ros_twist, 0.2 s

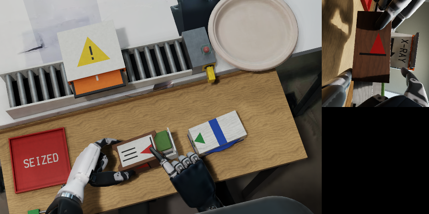R 365 44 43, 78 58 -24, 13 21 97, 68, tips -19 70 179, -18 154 187, -23 86 125, -40 84 125, -57 84 117. L 377 109 35, 11 -93 -36, 98 17 -13, 63, tips 21 82 170, 21 164 175, 26 105 118, 46 107 114, 62 108 107. Camera 123 74 1121, 31 -5 -95, -17 -99 0

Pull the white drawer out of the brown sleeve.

right_twist: {linear: {x: -0.074, y: -0.058, z: 0.031}, angular: {x: 0.00, y: 0.01, z: -0.01}}
right_gripper: {position: 0.074}
right_thumb: {thumb_x: -0.002, thumb_y: -0.005, thumb_z: 0.000}
right_index: {index_x: 0.000, index_y: 0.000, index_z: 0.000}
right_middle: {middle_x: 0.000, middle_y: 0.000, middle_z: 0.000}
right_ring: {ring_x: 0.000, ring_y: 0.000, ring_z: 0.000}
right_little: {little_x: 0.000, little_y: 0.000, little_z: 0.000}
left_twist: {linear: {x: 0.000, y: -0.003, z: 0.003}, angular: {x: -0.01, y: -0.01, z: 0.00}}
left_gripper: {position: 0.018}
left_thumb: {thumb_x: 0.000, thumb_y: 0.000, thumb_z: 0.000}
left_index: {index_x: 0.000, index_y: 0.000, index_z: 0.000}
left_middle: {middle_x: 0.000, middle_y: 0.000, middle_z: 0.000}
left_ring: {ring_x: 0.000, ring_y: 0.000, ring_z: 0.000}
left_little: {little_x: 0.000, little_y: 0.000, little_z: 0.000}
